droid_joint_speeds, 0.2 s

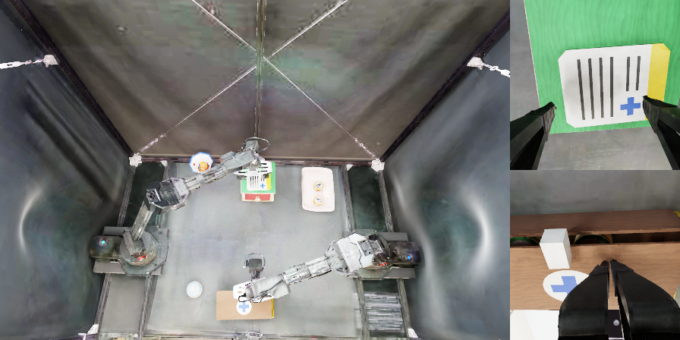R joints 19 31 -13 0 71 107, -168 5 79, -2 4 -100, 3 -100 -4, 0. L joints 32 33 -30 4 81 -63, 284 12 153, 11 -8 -99, 5 -100 8, 72. Camera -212 17 1258, 43 -1 -90, 1 -100 1

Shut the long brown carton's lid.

[0.01, -0.01, 0.01, -0.03, -0.02, 0.02, 1.00, 0.00, 0.00, 0.00, 0.00, 0.00, 0.00, 0.00]
